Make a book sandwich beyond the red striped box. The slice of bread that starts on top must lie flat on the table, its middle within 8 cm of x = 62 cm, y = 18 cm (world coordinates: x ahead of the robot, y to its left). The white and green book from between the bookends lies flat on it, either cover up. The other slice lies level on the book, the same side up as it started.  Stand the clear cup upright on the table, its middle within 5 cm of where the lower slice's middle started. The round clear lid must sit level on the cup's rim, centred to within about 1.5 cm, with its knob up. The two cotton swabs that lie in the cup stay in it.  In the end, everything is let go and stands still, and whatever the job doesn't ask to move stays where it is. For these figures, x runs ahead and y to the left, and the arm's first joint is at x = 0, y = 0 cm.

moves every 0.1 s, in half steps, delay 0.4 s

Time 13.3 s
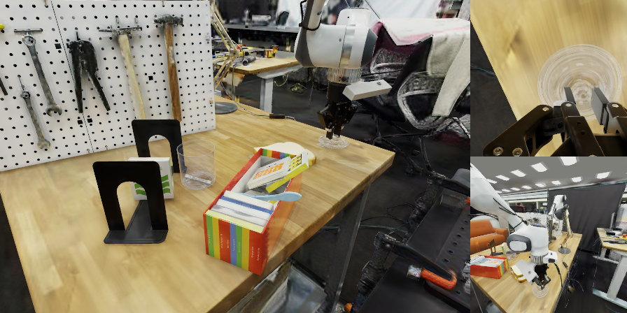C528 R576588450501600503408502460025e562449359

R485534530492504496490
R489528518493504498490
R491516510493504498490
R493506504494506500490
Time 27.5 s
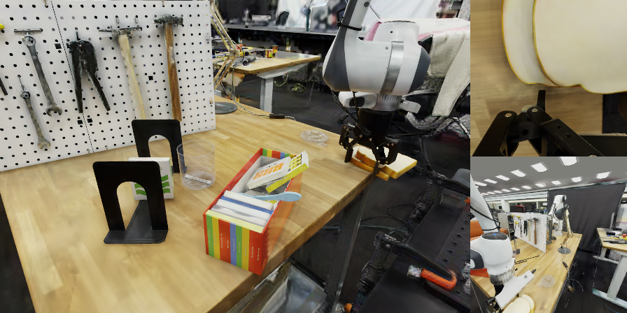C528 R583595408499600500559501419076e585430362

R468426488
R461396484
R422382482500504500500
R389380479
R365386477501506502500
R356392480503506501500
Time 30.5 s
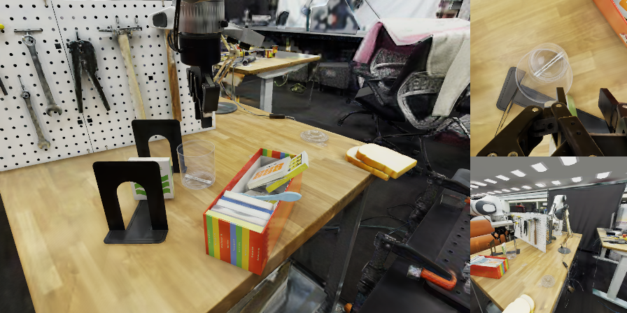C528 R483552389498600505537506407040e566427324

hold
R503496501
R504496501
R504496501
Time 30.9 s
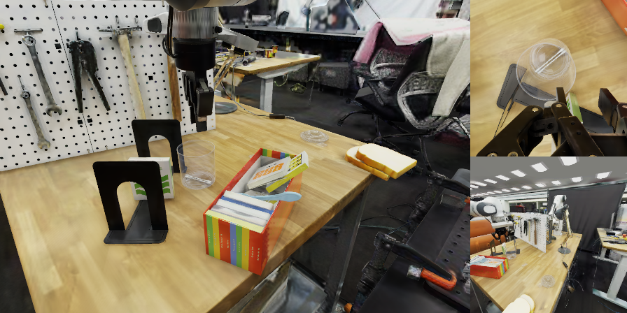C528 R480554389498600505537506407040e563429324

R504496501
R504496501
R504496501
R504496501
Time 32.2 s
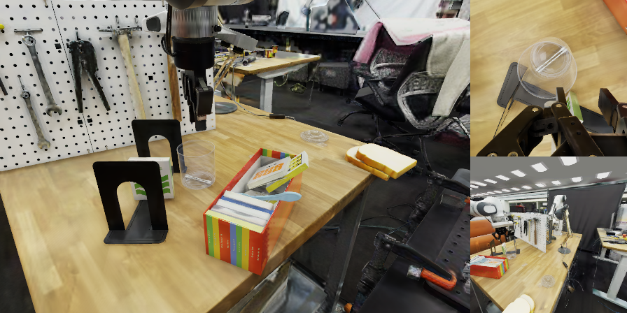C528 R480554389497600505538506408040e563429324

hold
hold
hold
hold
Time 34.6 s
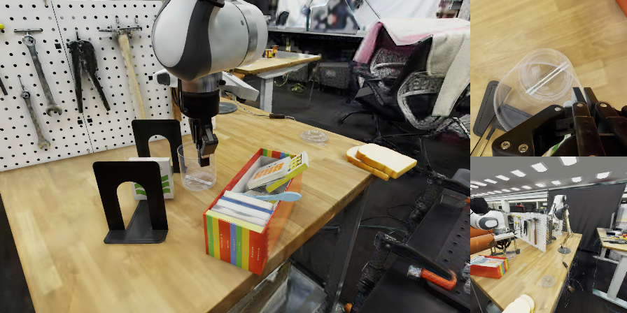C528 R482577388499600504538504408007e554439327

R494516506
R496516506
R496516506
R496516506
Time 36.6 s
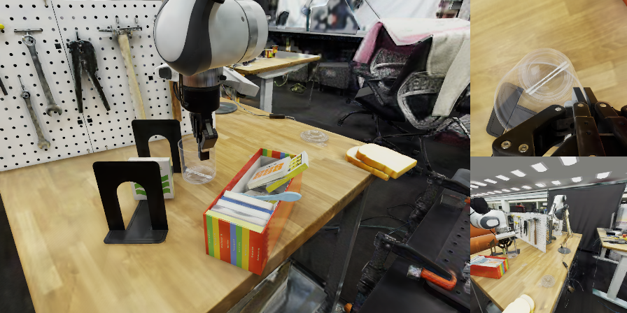C528 R482574393497600506534507406006e555438327

R644452531494578496494
R646482513494572496494
R643502497494566496494
R635526475495554498494
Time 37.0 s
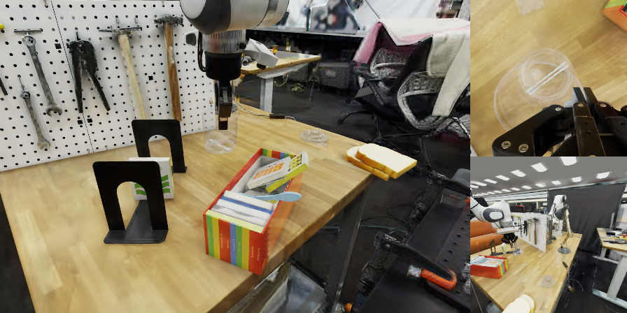C528 R495561407497600507506508400006e562431329

R624540462498544501494
R611552453501534502494
R600558453501530502494
R567556460501522502494
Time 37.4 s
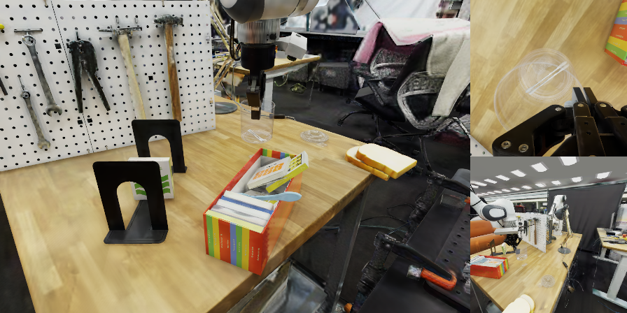C528 R515560413502600506473506404006e567426329

R535554471499514503494
R514544485499506503494
R505538496
R505524502
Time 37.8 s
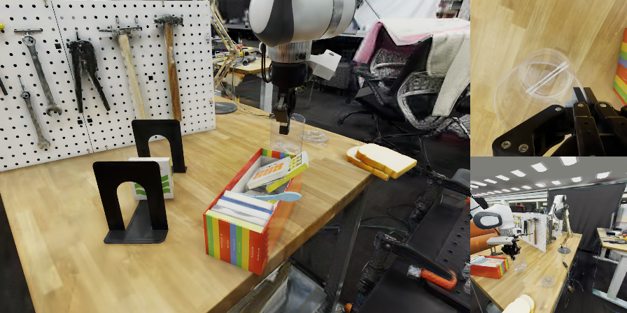C528 R532569409503600505457506410006e568425330

R501510504
R498502505
R498502505
R499502504
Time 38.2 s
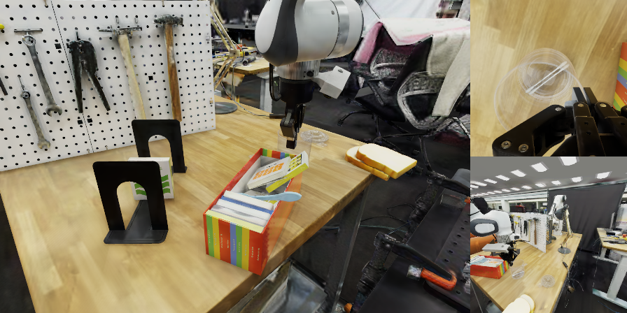C528 R535576406503600504454505412006e566427331

R499502503
hold
hold
R499500503502500499518
R499500503502500499518
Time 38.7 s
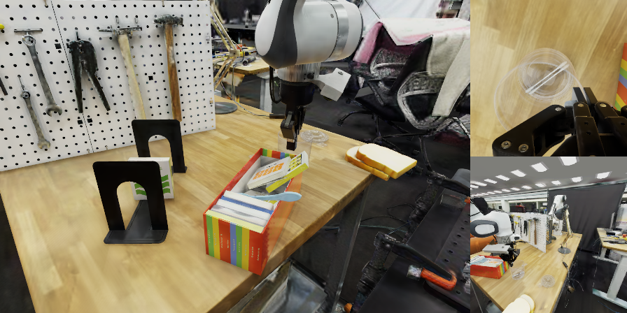C528 R535577406503600504453505412006e566428332

R501478502500500500528
R500456500500500500518
R509418501497502503509
R516384499493502504500
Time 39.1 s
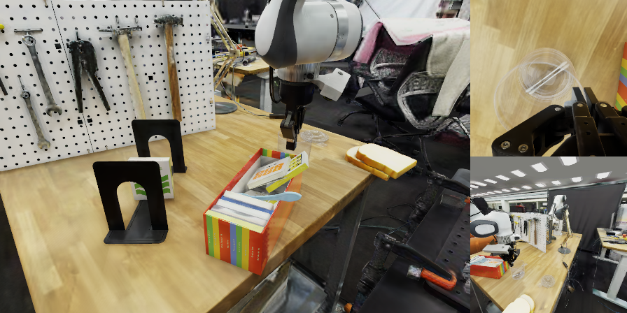C528 R535577407502600505453505412012e566428332

R553370501475510519500
R592370502458514531500
R635390511443518545500
R656406518437518556500
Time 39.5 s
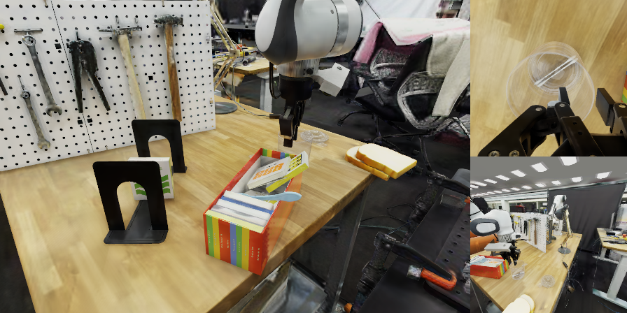C528 R535573410502600508454508411035e568426332

R662434523435518563507
R657454526437518564507
R651478533439516561508
R649500540439516557500
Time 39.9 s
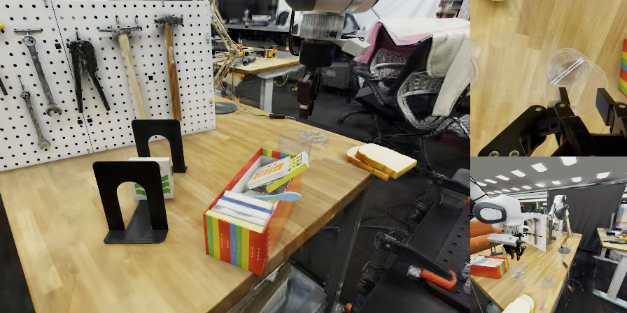C528 R548558416490599492448488416035e582418336

R648522542440512552505
R645540541439510551500
R632556529440508546500
R625562518442506545500
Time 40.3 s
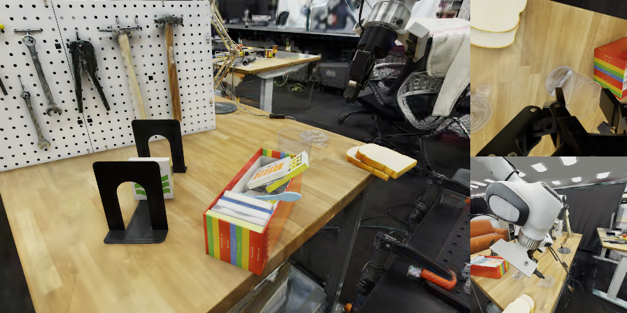C528 R575550422455583467450446432044e595420352

R608570501445504542500
R600572489449504541500
R588578474454502537500
R581582464457502534500e603684547
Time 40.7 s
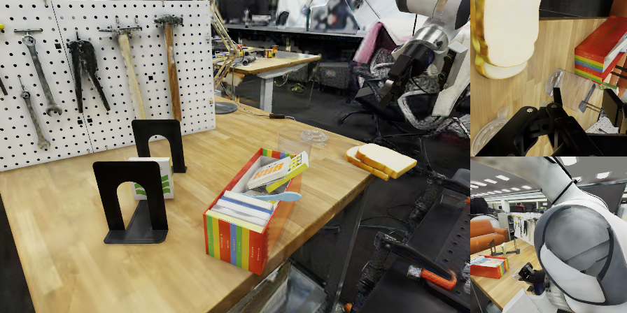C528 R599555427432557454463419455048e603439378

R576584457460500531500
R574586451462500530500
R558578453465498527500
R544566455468496524500
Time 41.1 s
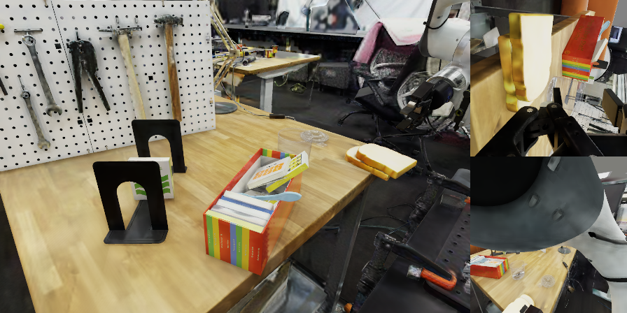C528 R615569425419530450480405476048e621465393

R512542462475494515500
R485522469481490506500
R479498482485488501500
R483480493487488498500e489494504
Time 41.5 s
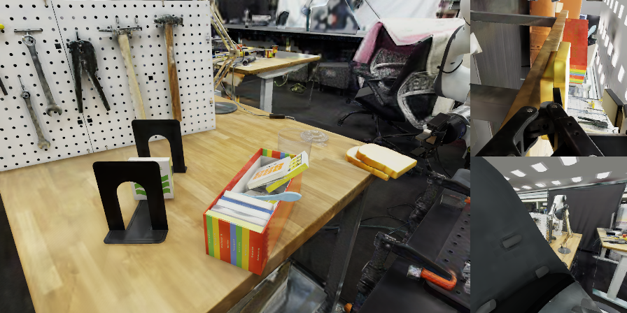C528 R624585417413510451494401490048e635489395

R495472498488490496500e491488503
R503472497488490496500
R508474493487492494500
R510474492487492494500
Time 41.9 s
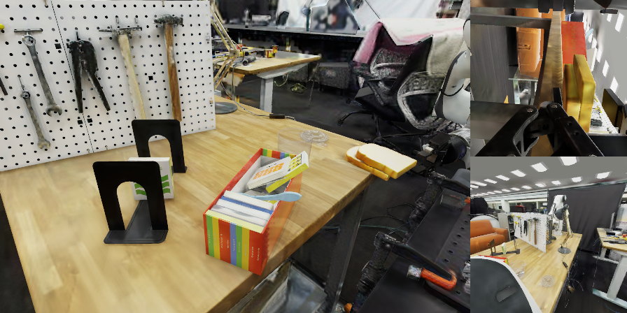C528 R623593413413502451501400494048e639500393

R508474493488492496500
R506476494490494497500
R503484497495496498500
R501492497
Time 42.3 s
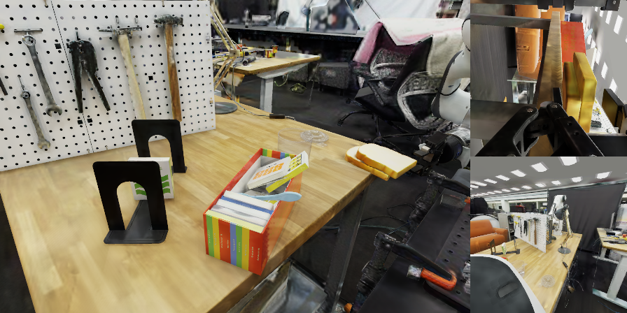C528 R622593413413502450501400495048e639500394

R501498496
R498502494
R498502494
R499502496
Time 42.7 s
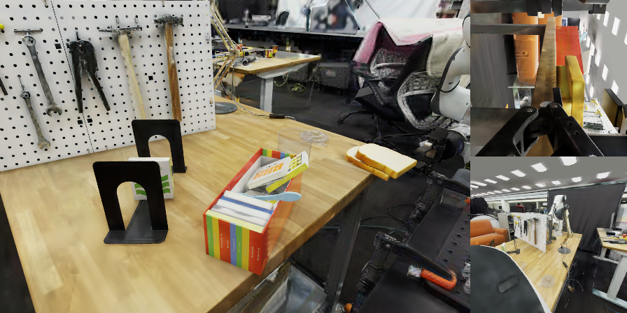C528 R623590413415501448500400499048e639499394

R499502496
hold
hold
hold
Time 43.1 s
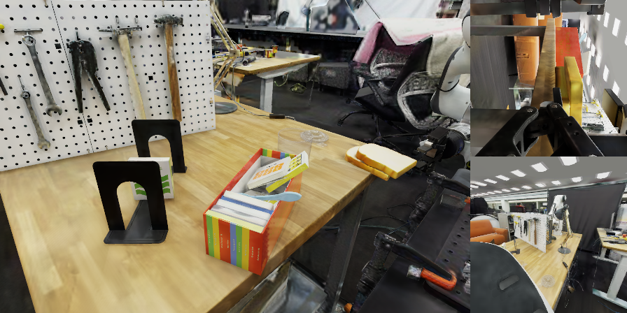C528 R623590413415501447499400500048e638498394

hold
hold
R482502491
R466502482
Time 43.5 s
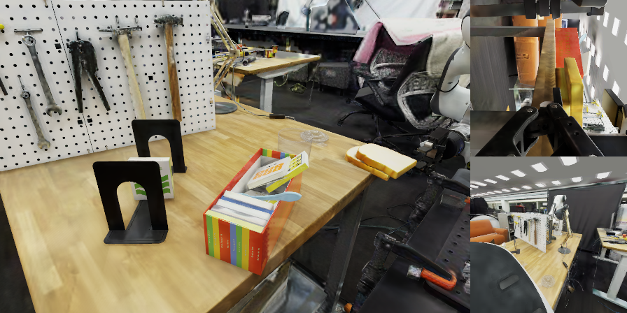C528 R623590412415501447499400500048e638498394

R453502474
R445502470
R444504473
R447504476502504495500
R464502487502504495485
R478500497505506496485
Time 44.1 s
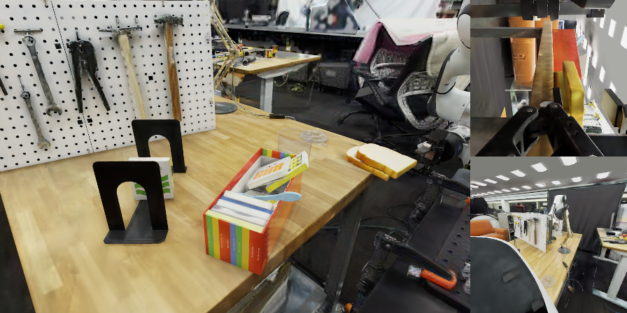C528 R620589409415499447501400501048e635497395

R491502505505506496460
R496504508505506496465
R499508509505506496467
R497510510503506497476
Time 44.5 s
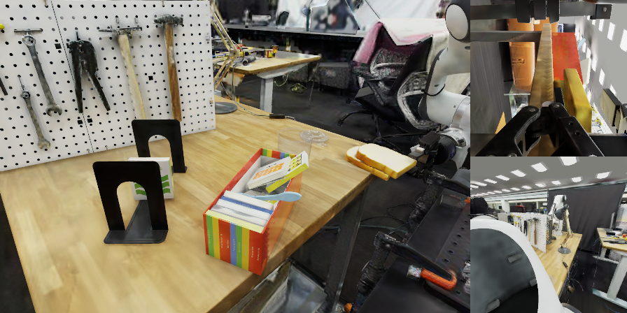C528 R613589405416498445501400501040e629493396

R497510510503506497484
R497508510503504497486
R498506507501504497486
R498504507501502497486
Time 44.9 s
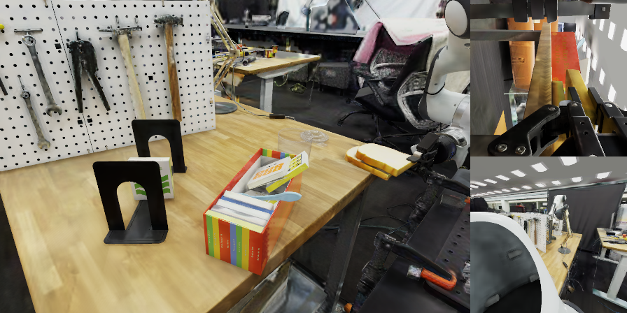C528 R612588404416499446501400501015e628492396

R498502505
R499502503
hold
hold
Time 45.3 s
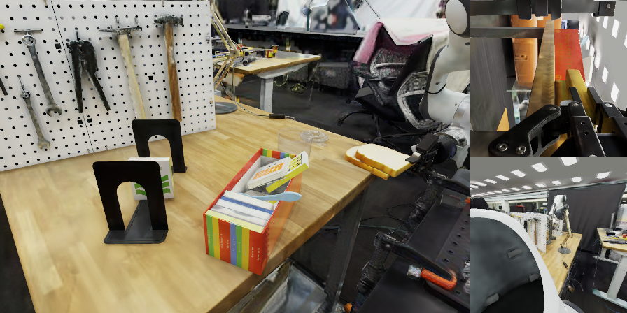C528 R612589405415501447500400499014e628491396

hold
hold
hold
hold
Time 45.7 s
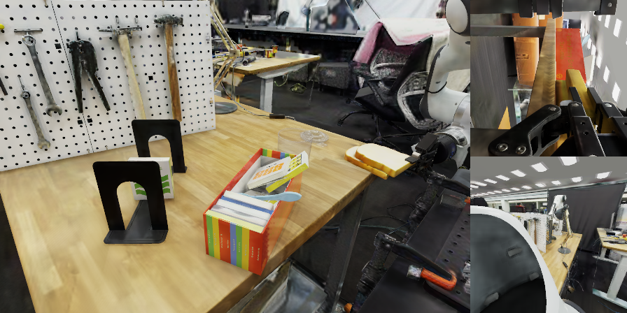C528 R612589405415501448499400499014e628490396

hold
R504474499
R507446496
R503404501505490496490
R498368507510480492490
R481342524520458485490
R462328536529440479490
R426346538531436479490
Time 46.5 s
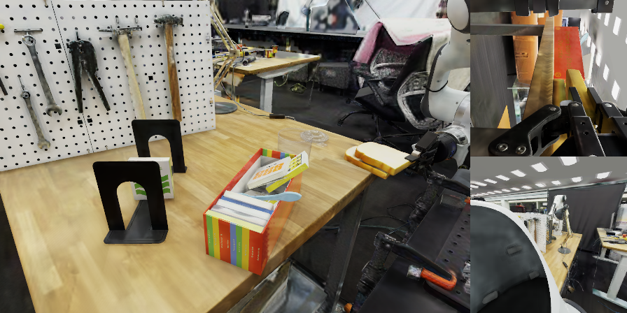C528 R612587406414501448499400499014e628488396

R400372534528438478490
R373420525523450481490
R364456515518460483490
R355484510514468487490
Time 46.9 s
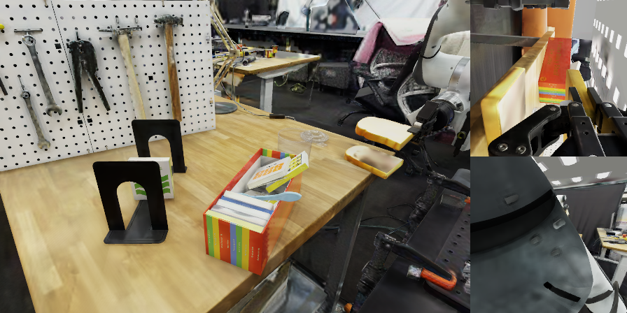C528 R610568412424513436493401488014e620471395

R347496510511472490490
R339500517510476492490
R331498526510476492490
R331498531510476492490
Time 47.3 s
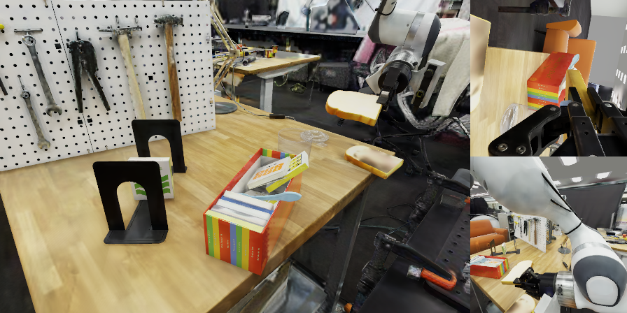C528 R589554419444529422489404473014e603457389

R330500535512474492490
R331506537512474492490
R329514538509472490490
R333524530509472490490
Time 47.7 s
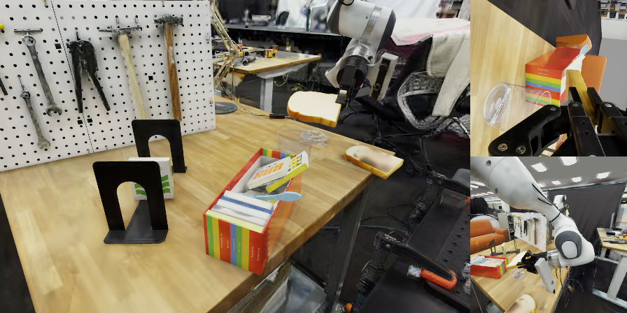C528 R563554421455536418488407466014e592457386

R337532524509472490490
R358546500508472491490
R374558478506472492490
R410578434502472493490
